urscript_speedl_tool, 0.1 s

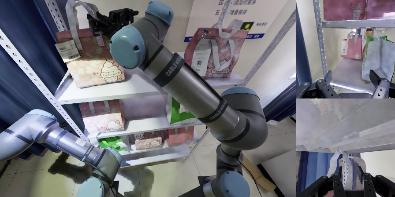R -211 111 555, -75 -33 57, 61 1 80, 40. L -631 891 520, 90 17 39, 40 -1 -92, 88. Camera 1140, 0 72 69, 100 -1 0

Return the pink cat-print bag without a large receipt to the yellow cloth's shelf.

speedl(in_tool([0.000, 0.000, 0.000, 0.00, 0.00, 0.00]), a=5) # right
rq_move(255) # right
speedl(in_tool([0.000, 0.000, 0.000, 0.00, 0.00, 0.00]), a=5) # left
rq_move(0) # left
